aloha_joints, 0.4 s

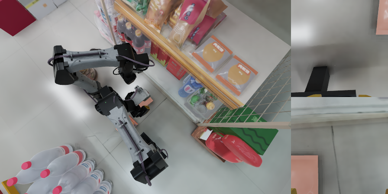R joints 80 91 82 -91 43 89, 152 -31 328, 64 -25 -73, -15 -97 19, 61. L joints -30 85 72 -84 -1 -22, 193 144 267, -10 8 -99, -14 -99 -7, 24. Camera 83 -112 939, 16 15 -98, 71 -70 1
[-0.520, 1.488, 1.257, -1.472, -0.015, -0.377, 0.25, 1.394, 1.593, 1.426, -1.594, 0.747, 1.556, 0.65]

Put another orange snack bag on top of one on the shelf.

[-0.781, 1.723, 1.173, -1.360, 0.061, -0.638, 0.00, 1.760, 1.723, 1.211, -1.579, 0.662, 1.436, 0.66]
